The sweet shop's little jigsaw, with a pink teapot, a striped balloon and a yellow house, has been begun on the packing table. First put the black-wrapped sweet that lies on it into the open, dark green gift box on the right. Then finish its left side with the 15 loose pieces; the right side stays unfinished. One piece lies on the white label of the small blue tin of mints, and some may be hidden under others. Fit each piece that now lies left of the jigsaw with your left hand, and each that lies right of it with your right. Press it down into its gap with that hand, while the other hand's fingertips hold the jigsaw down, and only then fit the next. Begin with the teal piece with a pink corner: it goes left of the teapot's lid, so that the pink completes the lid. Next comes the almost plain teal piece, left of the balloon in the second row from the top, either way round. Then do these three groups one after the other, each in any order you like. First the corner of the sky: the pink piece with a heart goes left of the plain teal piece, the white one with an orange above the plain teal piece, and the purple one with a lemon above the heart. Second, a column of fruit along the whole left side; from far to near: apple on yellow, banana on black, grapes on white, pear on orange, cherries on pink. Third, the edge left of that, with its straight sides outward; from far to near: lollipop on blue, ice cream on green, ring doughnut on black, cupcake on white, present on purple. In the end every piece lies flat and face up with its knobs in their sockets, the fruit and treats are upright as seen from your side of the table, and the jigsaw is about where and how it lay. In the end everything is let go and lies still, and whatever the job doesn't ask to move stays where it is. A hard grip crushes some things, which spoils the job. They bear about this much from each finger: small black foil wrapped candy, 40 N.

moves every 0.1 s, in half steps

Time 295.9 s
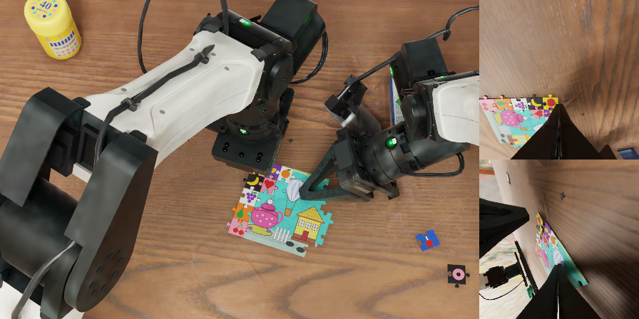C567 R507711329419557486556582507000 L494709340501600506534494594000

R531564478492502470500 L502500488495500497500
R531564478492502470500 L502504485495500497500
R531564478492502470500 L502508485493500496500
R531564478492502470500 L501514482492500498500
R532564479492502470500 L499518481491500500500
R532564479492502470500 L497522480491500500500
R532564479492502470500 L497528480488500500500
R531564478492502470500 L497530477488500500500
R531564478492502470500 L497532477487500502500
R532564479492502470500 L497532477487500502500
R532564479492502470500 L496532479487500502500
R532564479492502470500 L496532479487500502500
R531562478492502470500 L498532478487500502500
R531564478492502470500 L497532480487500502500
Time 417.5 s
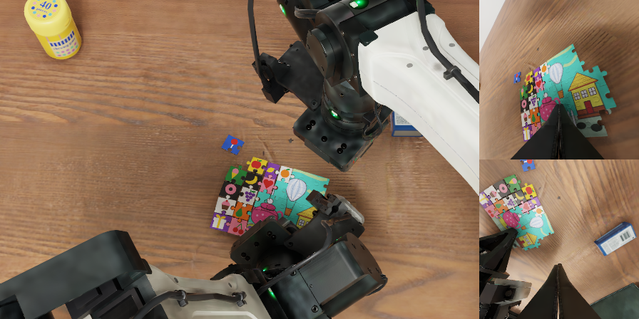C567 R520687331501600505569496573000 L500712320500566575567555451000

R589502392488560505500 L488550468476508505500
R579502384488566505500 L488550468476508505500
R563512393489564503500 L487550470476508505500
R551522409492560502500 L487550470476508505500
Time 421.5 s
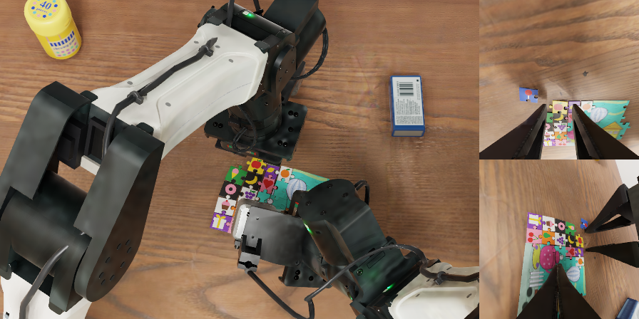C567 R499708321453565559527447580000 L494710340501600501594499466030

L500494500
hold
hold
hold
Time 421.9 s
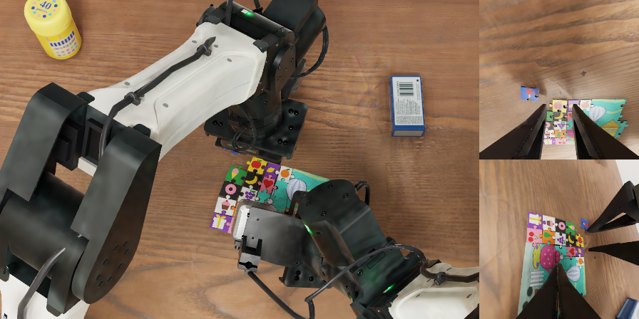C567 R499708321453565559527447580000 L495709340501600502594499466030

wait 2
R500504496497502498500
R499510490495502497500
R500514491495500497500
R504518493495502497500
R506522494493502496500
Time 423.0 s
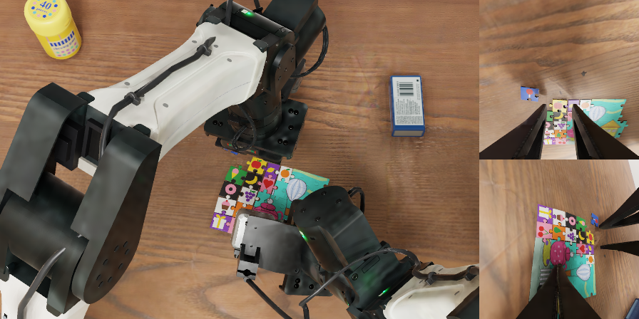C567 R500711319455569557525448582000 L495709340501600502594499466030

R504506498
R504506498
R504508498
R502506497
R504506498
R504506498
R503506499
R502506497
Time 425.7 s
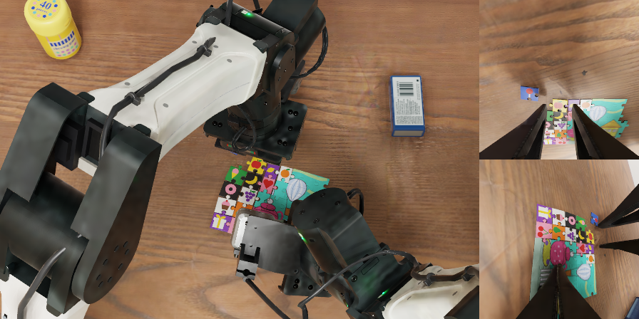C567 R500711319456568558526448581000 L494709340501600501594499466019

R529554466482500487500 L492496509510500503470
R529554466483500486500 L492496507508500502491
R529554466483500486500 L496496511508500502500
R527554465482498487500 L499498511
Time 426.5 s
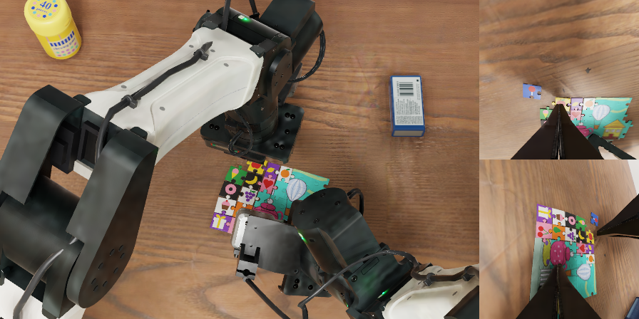C567 R500711319456568558526448581000 L493709339500600503594500466000

R529554466483500486500 L495516504500500504500
R527554465482498487500 L497520505
R527554465482498487500 L495524504497500505500
R527554465482498487500 L495528502496500507500
R529554466482500487500 L495530502496500507500
R529554466483500486500 L495530502496500507500
R529554466483500486500 L495530502496500507500
R527554465482498487500 L495530502496500507500
R527554465482498487500 L495530502496500507500
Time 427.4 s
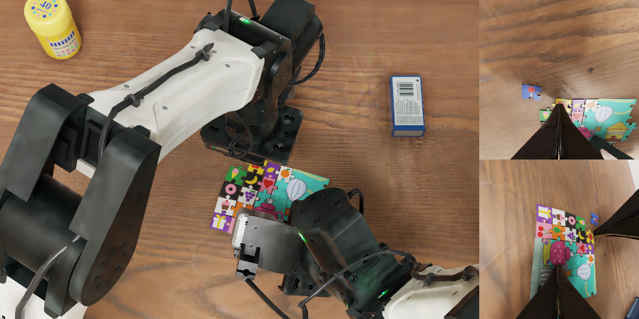C567 R500711319456568558526448581000 L493711339499600501594501466000

R527554465482498487500 L496522502
R529554466482500487500 L501508507
R529554466483500486500 L501506507
R529554466483500486500 L500506504
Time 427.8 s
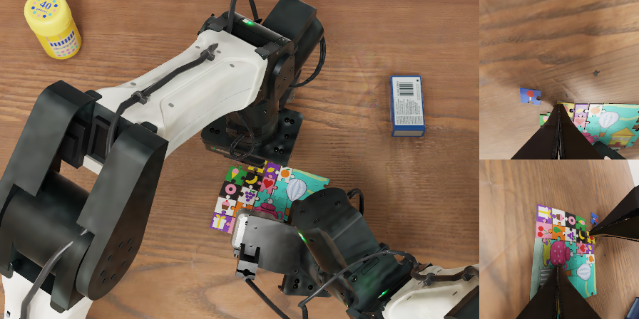C567 R500711319456568558526448581000 L493712339498600501594502466000

R527554465482498487500 L499506502
R527554465482498487500 L500506500
R527554465482498487500 L500506500
R529554466483500486500 L506502497498500496500
R529554466483500486500 L513500493495500493500
R529554466482500487500 L517496491494500490500
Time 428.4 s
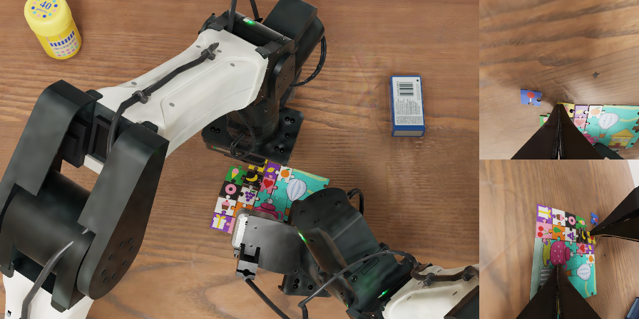C567 R500711319456568558526448581000 L493712340498600501594502466000

R527554465482498487500 L522492489493500487500
R527554465482498487500 L519490490495500488500
R527554465482498487500 L519486490496500486500
R529554466483500486500 L517484494498500487500
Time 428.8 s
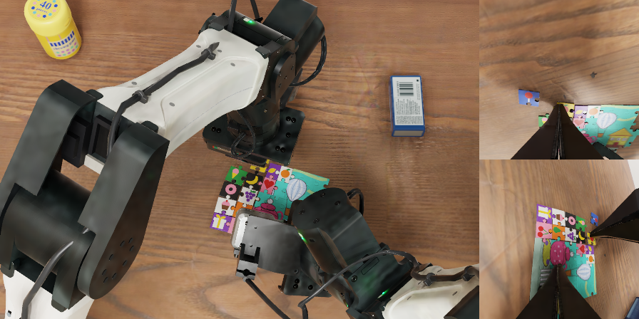C567 R500711319456568558526448581000 L493712340499600501594501466000

R529554466483500486500 L517482494498500487500
R529554466482498487500 L517480494498500487500
R527554465482498487500 L516478495500500488500
R527554465482498487500 L518474496500500488500
R529554466483500486500 L518472496501502487500
R529554466483500486500 L517468498502500488500
R529554466483500486500 L519464499503500486500
R527554465482498487500 L509466489500500491500
R527554465482498487500 L499466481498500496500
R527554465482498487500 L501466482
R529554466482500487500 L503466486499500493500
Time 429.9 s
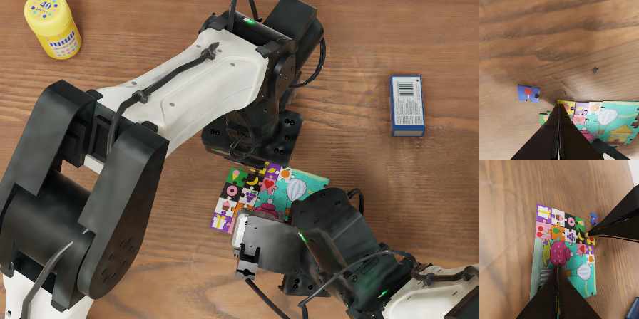C567 R500711319456568558526448581000 L493712338498600499594501466000

R529554466483500486500 L507468492502500492500
R529554466483500486500 L508468493502500492500
R527554465482498487500 L508468493502500492500
R527554465482498487500 L508466493502500492500
R527554465482498487500 L508470493502500492500
R529554466482500487500 L506478494501500494500
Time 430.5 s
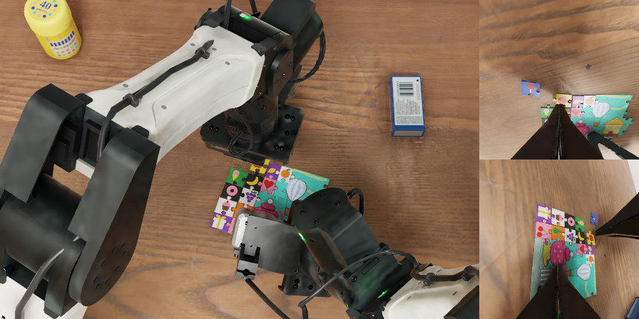C567 R500711319456568558526448581000 L493709338500600500594500466000

R529554466483500486500 L502492492
R529554466483500486500 L499504493
R527554465482498487500 L498504495
R527554465482498487500
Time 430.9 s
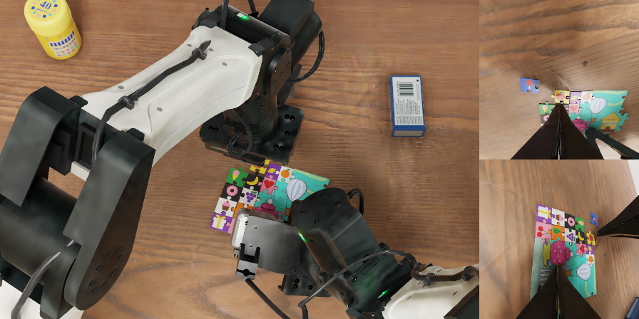C567 R500711319456568558526448581000 L493708338501600500594498466000

R527554465482498487500
R529554466483500486500
R529554466483500486500
R529554466482498487500 L503502515510500499500
R527554465482498487500 L506504531517500498500
R527554465482498487500 L503502527514500499500
R529554466483500486500 L501498519511500501500
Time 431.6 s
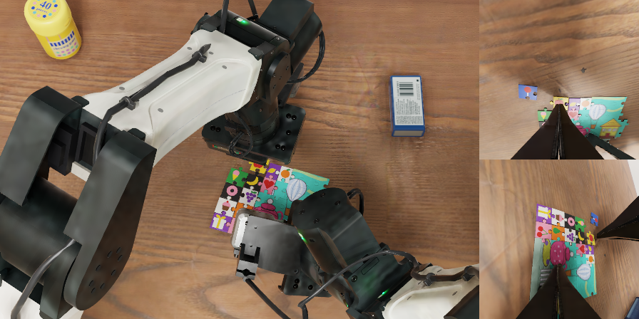C567 R500711319456568558526448581000 L494709339503600503594498466000

R529554466483500486500 L498498512508500502500
R529554466483500486500 L497498514508500502500
R527554465482498487500 L496502511505500503500
R527554465482498487500 L496504511505500503500
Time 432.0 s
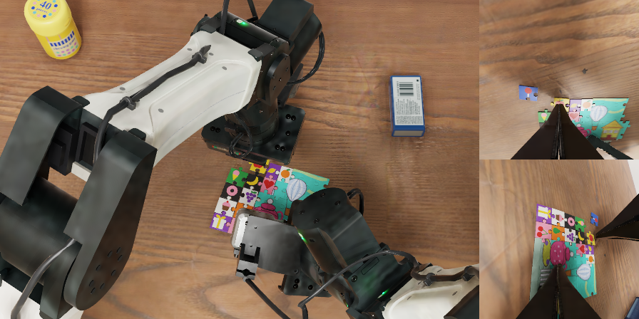C567 R500711319456568558526448581000 L494710339503600503594498466000

R527554465482498487500 L495508509
R529554466483498486500 L497514505502500505500
R529554466483500486500 L495518502
R529554466483500486500 L494522503499500506500
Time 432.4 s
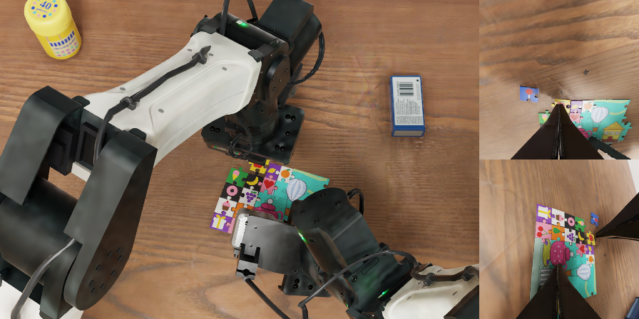C567 R500711319456568558526448581000 L494710340503600504594499466000

R527554465482498487500 L493524501497500505500
R527554465482498487500 L493528501497500505500
R527554465482498487500 L494528499497500505500
R529554466483500486500 L494526499497500505500
R529554466483500486500 L494526499497500505500
R529554466482498487500 L496526500497500505500
R527554465482498487500 L496526500497500505500
R527554465482498487500 L495526502497500505500
R529554466483500486500 L495524502497500505500
R529554466483500486500 L497516501
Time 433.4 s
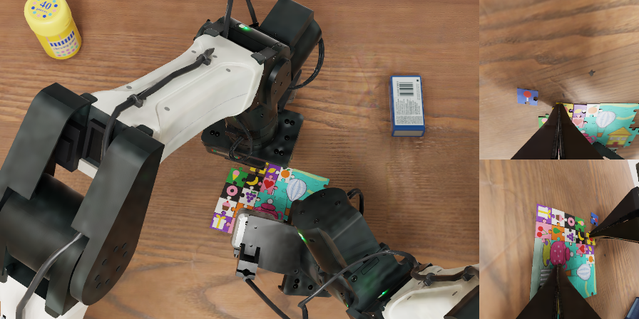C567 R500711319456568558526448581000 L493712339501600502594500466000

R529554466483498486500 L501506503
R527554465482498487500 L499506502
R527554465482498487500 L501504494496500500500
R527554465482498487500 L504500484490500497500
R529554466483500486500 L506496481490500494500
R529554466483500486500 L510492478489500491500
R529554466482498487500 L509490480491500492500
R527554465482498487500 L511486481491500492500
R527554465482498487500 L510484483492500491500
R529554466483500486500 L511482485493500492500
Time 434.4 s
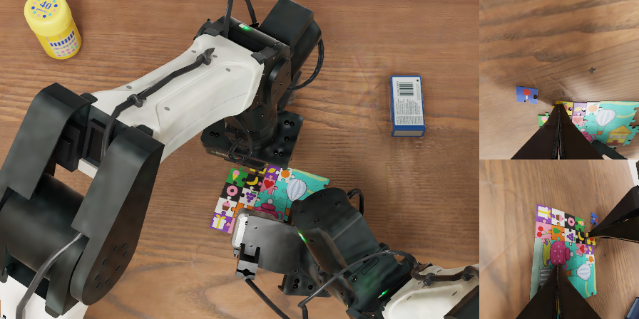C567 R500711319456568558526448581000 L493712338501600501594500466000

R529554466483500486500 L512480486494500490500
R529554466483500486500 L513478489496500491500
R527554465482498487500 L512474491497500489500
R527554465482498487500 L514472492499500490500
R527554465482498487500 L514468492499500490500
R529554466483498486500 L513464493500500488500
R529554466483500486500 L508466493500500491500
R529554466483500486500 L508468491501500494500
R527554465482498487500 L508468491502500492500
R527554465482498487500 L505468491500500491500
R527554465482498487500 L503468490499500493500
R529554466483500486500 L504468489499500493500
R529554466483500486500 L507468492502500492500
R529554466482498487500 L507468492502500492500
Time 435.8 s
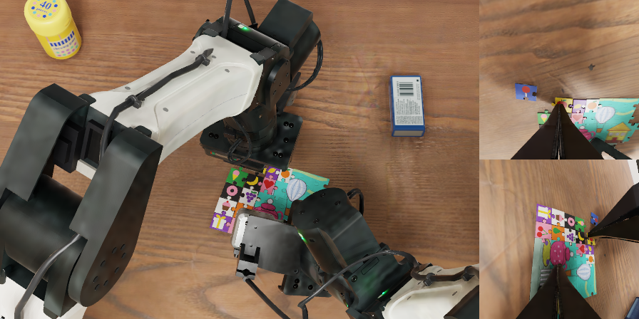C567 R500711319456568558526448581000 L493712338501600501594499466000

R527554465482498487500 L506470494501500494500
R527554465482498487500 L506478497
R529554466483500486500 L504490498
R529554466483500486500 L503496499
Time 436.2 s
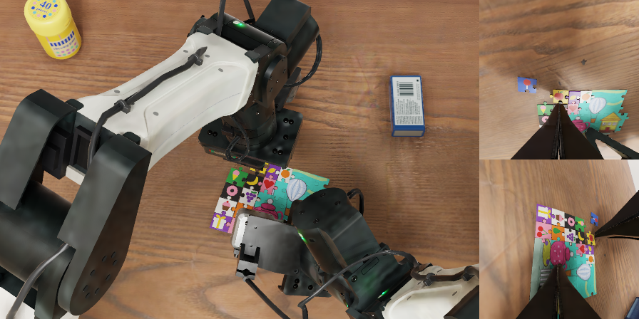C567 R500711319456568558526448581000 L494709337504600501594497466000

R529554466482500487500
R527554465482498487500
R527554465482498487500
R529554466482498487500 L510502531516500495500
R529554466483500486500 L521506560530500492500
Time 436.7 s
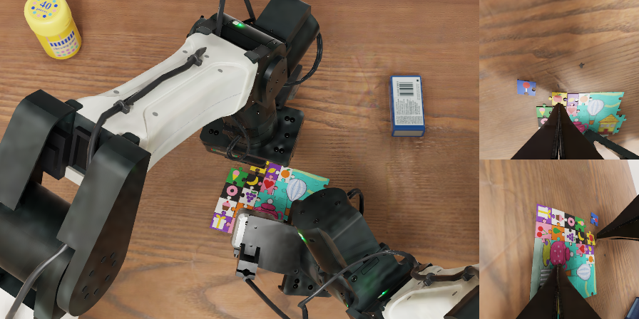C567 R500711319456568558526448581000 L495708340507600505594495466000

R529554466483500486500 L514508549525498496500
R529554466483500486500 L497510521512498502500
R527554465482498487500 L490512506503498506500
R527554465482498487500 L492508507504500505500
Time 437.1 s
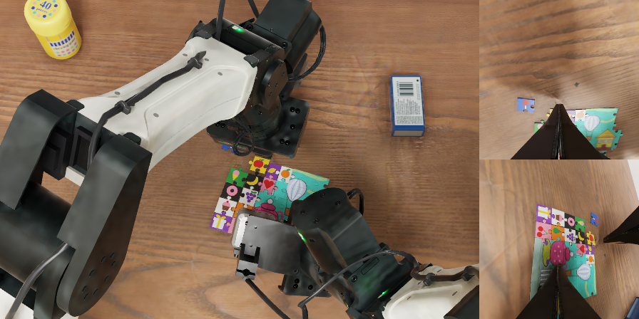C567 R500711319456568558526448581000 L497709343509599511594495466000

R527554465482498487500 L493510508504500505500
R529554466483500486500 L493516505502500505500
R529554466483500486500 L493520505501500507500
R529554466482498487500 L491524504501500507500
R527554465482498487500 L492528502498500508500
R527554465482498487500 L490534501498500508500
R529554466483500486500 L488536500497500510500
R529554466483500486500 L489540499497500510500
R529554466483500486500 L489540499497500510500
R527554465482498487500 L488540500497500510500
R527554465482498487500 L488540500497500510500
R527554465482498487500 L488538500497500510500
R529554466483500486500 L488540500497500510500
R529554466483500486500 L488540500497500510500
R529554466482498487500 L491532500496500507500
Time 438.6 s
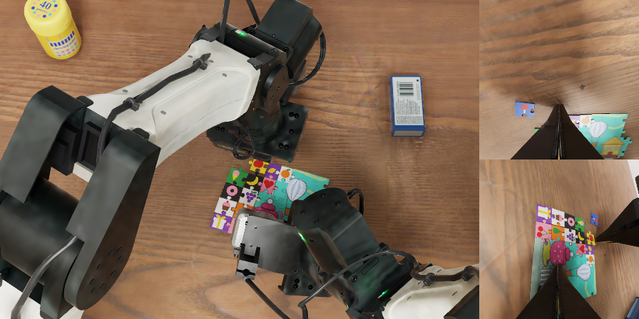C567 R500711319456568558526448581000 L496713343507599510594497467000

R527554465482498487500 L494516499
R527554465482498487500 L497508501
R529554466483500486500 L497508501
R529554466483500486500 L498502499
R529554466483500486500 L500496500500500500500
R527554465482498487500 L499498497
R527554465482498487500 L498496496497500501500
R527554465482498487500 L498498496
R529554466483498486500 L499496497
R529554466483500486500 L499496497
R529554466483500486500 L501496498
R527554465482498487500 L501496498
R527554465482498487500
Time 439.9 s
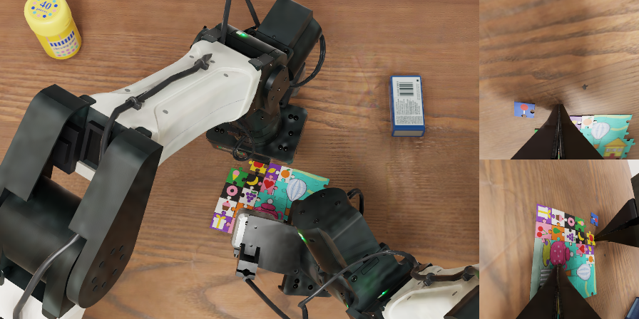C567 R500711319456568558526448581000 L496713342506599509594497467000

R527554465482498487500 L502496501
R529554466483500486500 L503496502
R529554466483500486500 L503496502
R529554466482498487500 L504496505
R527554465482498487500 L504496505
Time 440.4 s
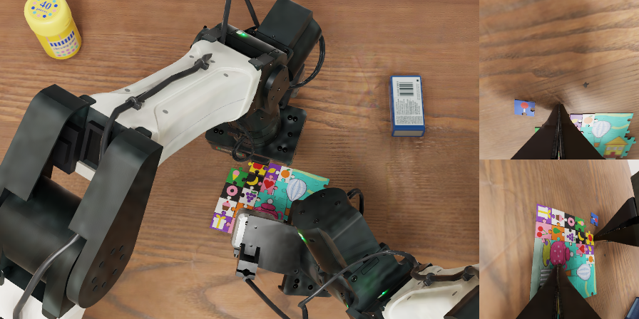C567 R500711319456568558526448581000 L495713342505600508594498467000

R527554465482498487500 L504496505
R529554466483500486500 L503498502
R529554466483500486500
R529554466483500486500
R527554465482498487500 L502492504
R527554465482498487500 L502486504504500498500
R527554465482498487500 L500478496497502501500
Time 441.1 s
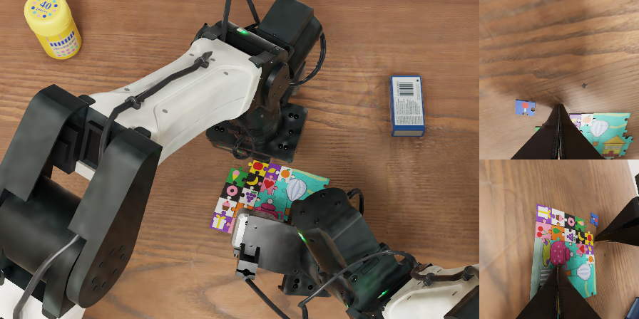C567 R500711319456568558526448581000 L496712342505600508594498467000

R529554466483498486500 L495472484490504506500
R529554466483500486500 L496470475482506511500
R529554466483500486500 L496480470476508514500
R527554465482498487500 L501494478483508509500
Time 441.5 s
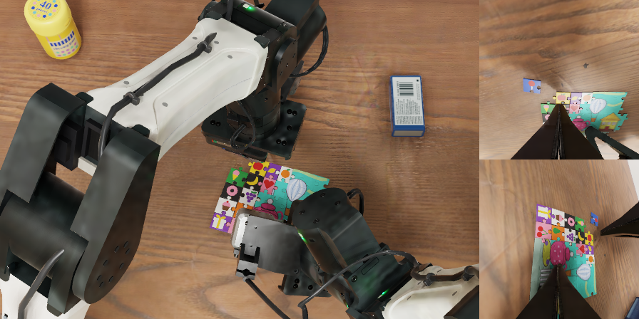C567 R500711319456568558526448581000 L493707338498600497594501466000

R527554465482498487500 L504506489492508502500
R527554465482498487500 L504504493497506501500
R529554466483500486500 L503500495
R529554466483500486500 L503500495
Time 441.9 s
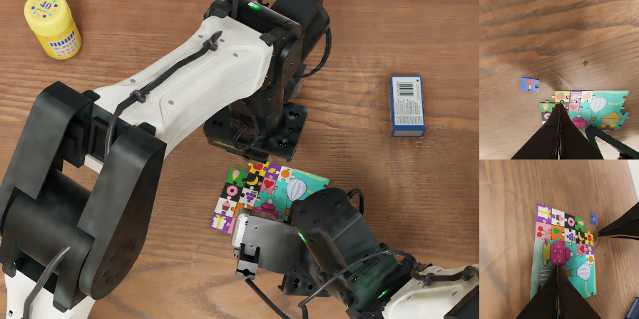C567 R500711319456568558526448581000 L494708338497600496594501465000

R529554466482498487500 L503502495
R527554465482498487500 L503502495
R527554465482498487500 L502502497
R529554466483500486500
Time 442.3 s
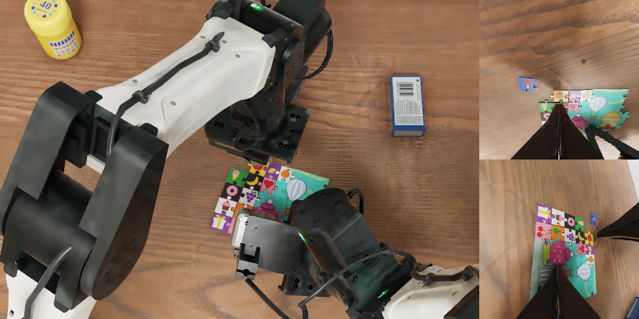C567 R500711319456568558526448581000 L494708337497600495593501464000

R529554466483500486500
R529554466483500486500
R527554465482498487500 L508508507503500495500
R527554465482498487500 L515518513507498492500
R527554465482498487500 L511524509503498495500
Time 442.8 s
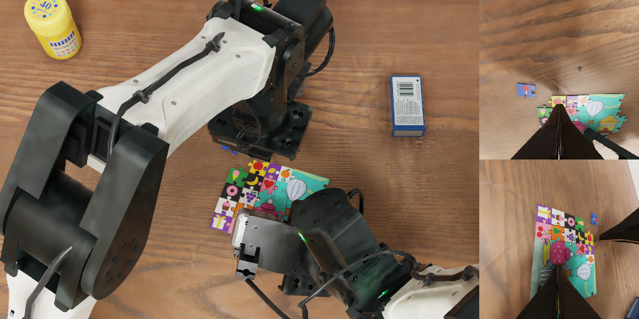C567 R500711319456568558526448581000 L495709339499600498593500463000

R529554466483498486500 L498530495
R529554466483500486500 L495530488494498503500
R529554466483500486500 L493528487494498503500
R527554465482498487500 L492526486494498503500
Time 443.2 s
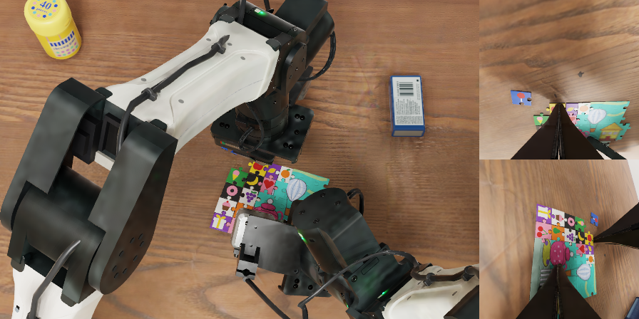C567 R500711319456568558526448581000 L496712339499600497593500463000

R527554465482498487500 L493522489
R527554465482498487500 L493516489
R529554466483500486500 L493516489
R529554466483500486500 L488530481493498505500
R529554466482498487500 L481542473489498507500
R527554465482498487500 L473560462482498511500
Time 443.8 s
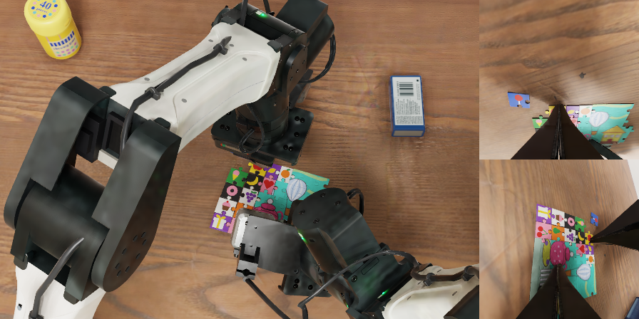C567 R500711319456568558526448581000 L496713339499600496593500463000

R527554465482498487500 L464578450478498515500
R529554466483500486500 L466576451478498515500
R529554466483500486500 L466574451478498515500
R529554466483498486500 L466574451478498515500
R527554465482498487500 L466574451478498515500
R527554465482498487500 L466574451478498515500
R527554465482498487500 L466574451478498515500
R529554466483500486500 L466574451478498515500
R529554466483500486500 L466574451478498515500
R510510487495500497500 L466574451478498515500
R491466511508498507500 L466574451478498515500
R490460513509498508500 L466574451478498515500
R490456513509498508500 L466574451478498515500
R489456512509498508500 L486522480493500505500
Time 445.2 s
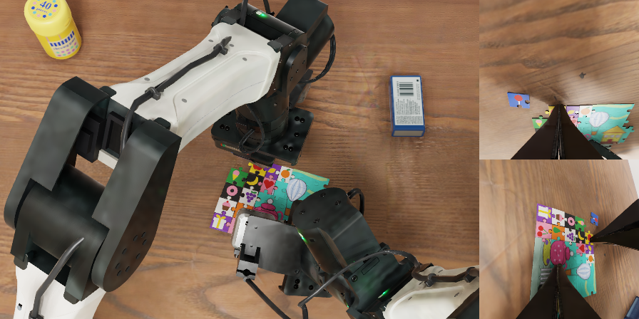C567 R500711319456569558526448582000 L496713339499600496593500463000

R489454512511498509500 L505472507506500497500
R493430517510500510500 L507466508507500495500
R498404520510500510500 L507460511510500494500
R510386531509502512500 L504456505511504493500
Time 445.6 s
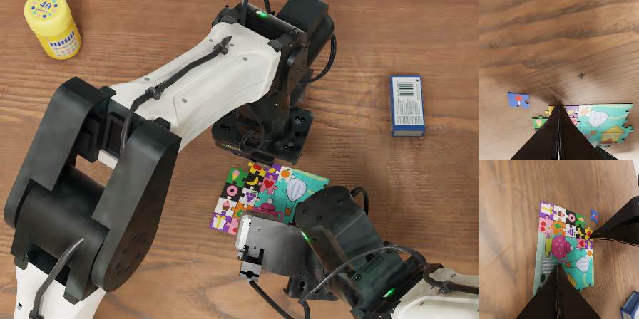C567 R502708317458572555525450583000 L496712339499600496593500463000

R516378541509504517500 L502450501513510489500
R523374550510504519500 L498444492513514489500
R522372547512502520500 L494448485513516489500
R505394540514498520500 L479462468514524487500
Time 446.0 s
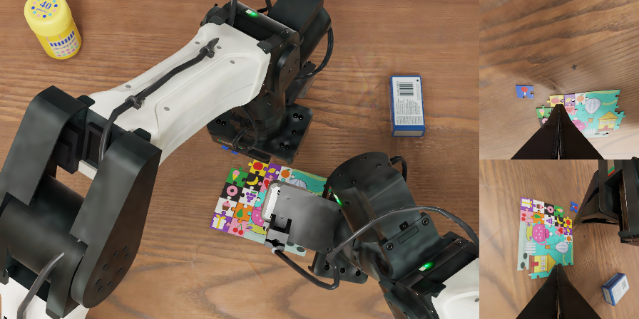C567 R509698320460573555532455583000 L496707338503600501590498457000

R490414534516496516500 L465472448517532487500
R483436525515494511500 L454474435517540487500
R483440525515494511500 L451474436518542485500
R496418539508502514537 L455478438522544485500
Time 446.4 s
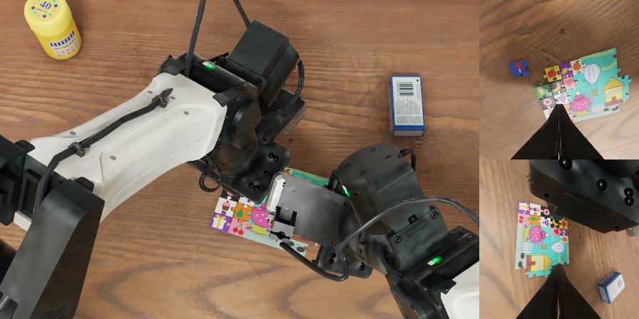C567 R510696320459573554532456584008 L490705329512599509580496440000

R510400552499510518537 L452484438523546488500
R519390559495518520521 L453488437523546488500
R523394557490520522500 L452490438523546488500
R503416559484526523500 L472490452526548490500
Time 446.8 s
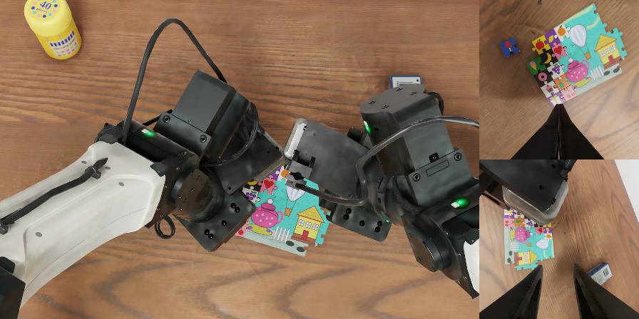C567 R514685327461577551542466584036 L484704319522596517563500423000

R483432566482532524500 L492492466529548489500
R471458568473538524500 L504494472531550490500
R473476563468542521500 L507498467530548492500
R452498569458560522500 L546498487543562492500
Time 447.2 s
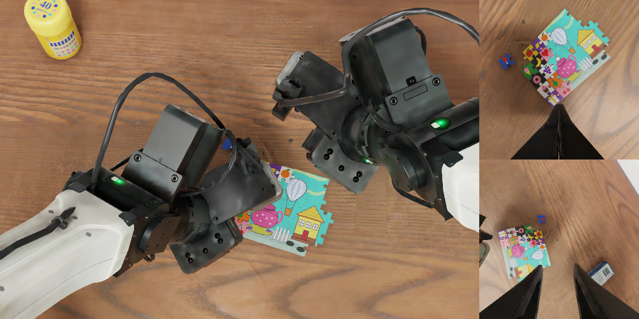C567 R511681336464583543560484579036 L485703318533590528543512411000

R432516576450578524500 L587500508557574493500
R418542564444594521500 L593510511557574498500
R414554546445602517500 L571534504549564507500
R420552533449610513500 L532548488534544510500
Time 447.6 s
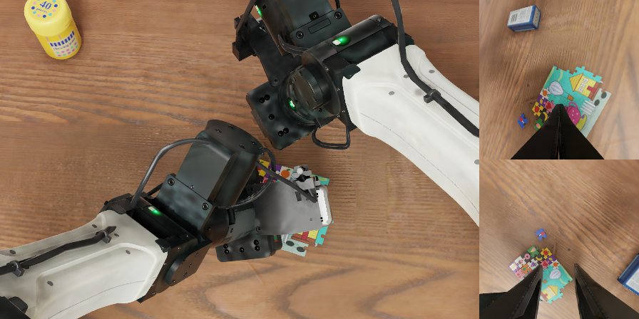C567 R499691344477594526588509547036 L502703323550576541512541410000

R416550526453612510500 L509546480522530510500
R433548524460618502500 L489538475508514509500
R442546525463620497500 L488524481503506506500
R455540518472612493500 L488512489
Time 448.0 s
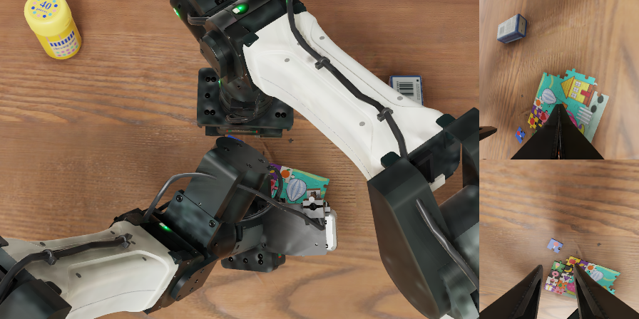C567 R488701345491599507599510491036 L503707322552575541502547412000

R464534519480602491500 L487510490
R478528515491574492500 L487510490
R486528517499550497500 L487510490
R494516510504528498500 L490508494
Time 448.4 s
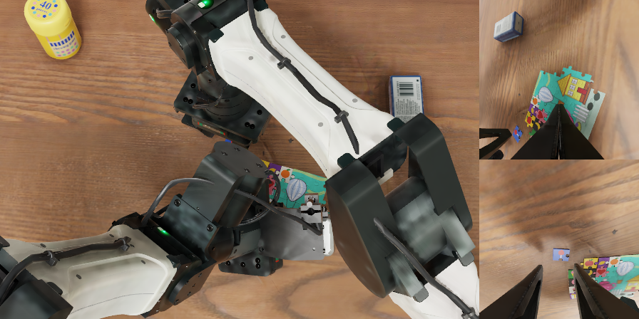C567 R486707346497600500590502456036 L502708321551576541501547412000

R495504509505514498500 L495502497
R496498507505506498500
R496500507
R496498507 L499496502
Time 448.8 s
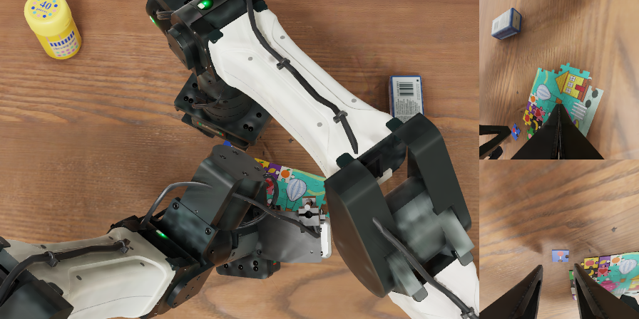C567 R486708346498600500588502452036 L502708320551576541501547412000

R496500507 L500496500
R494500506 L500496500
R495498504 L502496501
R495500504 L502494501
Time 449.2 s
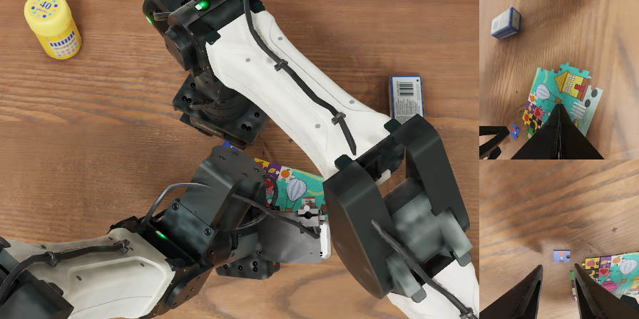C567 R485707347498600501588502452036 L502709320550576541501547412000

L502494501
L502494501
L502496501
hold
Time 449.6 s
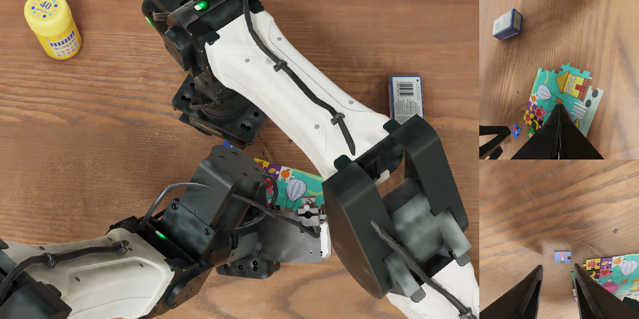C567 R485708347498600502588502452036 L502708320551576541502547412000

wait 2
R503514499498500499500 L503504499497502501500
R505528498495502497500 L505510496495502502500
R508536493491502495500 L503516495494500503500
R509536492491502495500 L501522494493500505500
